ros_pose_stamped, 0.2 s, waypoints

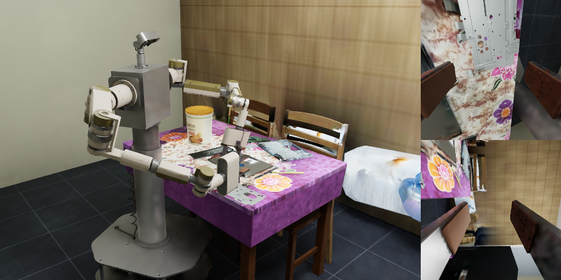R 599 -260 255, 29 96 -1, 0 1 100, 50. L 434 57 113, -19 -28 -94, -52 -78 34, 83. Camera 932 -1621 863, -32 89 -34, 94 34 0
right_pose: {position: {x: 0.5988, y: -0.2603, z: 0.2550}, orientation: {x: 0.105, y: 0.701, z: 0.697, w: 0.106}}
right_gripper: {position: 0.0502}
left_pose: {position: {x: 0.4344, y: 0.0569, z: 0.1126}, orientation: {x: 0.943, y: -0.283, z: -0.053, w: 0.166}}
left_gripper: {position: 0.0832}

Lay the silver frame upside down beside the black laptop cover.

right_gripper: {position: 0.0500}
left_pose: {position: {x: 0.4355, y: 0.0570, z: 0.1199}, orientation: {x: 0.944, y: -0.281, z: -0.051, w: 0.167}}
left_gripper: {position: 0.0839}
